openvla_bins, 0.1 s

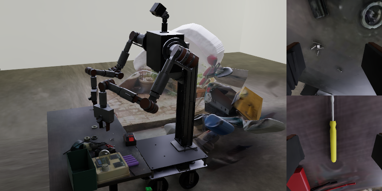R -405 80 2197, 0 94 34, -10 -34 93, 72. L -254 209 1705, 0 94 34, -77 -22 60, 56. Base. Camera 873, 0 -94 -34

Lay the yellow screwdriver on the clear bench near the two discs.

128 128 128 128 128 128 255 128 128 128 128 128 128 194 128 128 128
